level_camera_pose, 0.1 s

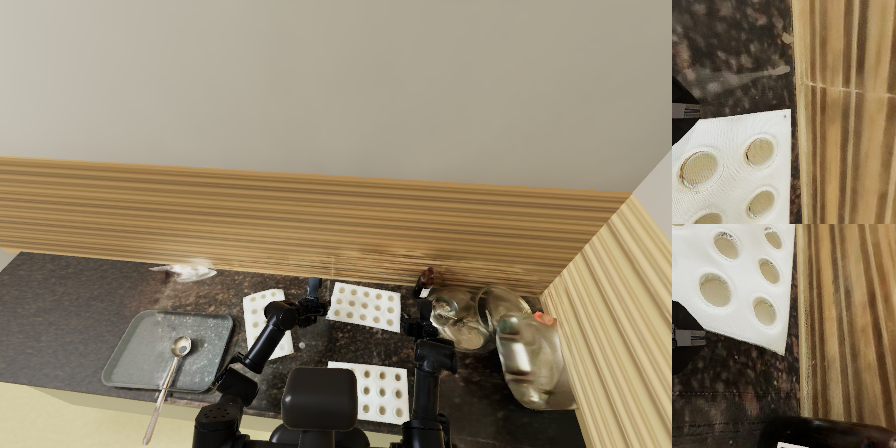R 262 1161 592, -25 60 76, 96 23 14, 0. L -50 1172 663, 38 70 60, 92 -21 -34, 0. Camera 1203, -1 72 70, 100 1 0
R566790398475560576596523514000 L487793416538570560592479466000

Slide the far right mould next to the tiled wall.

R567789401480560577597523508000 L495792422543570557589478460000
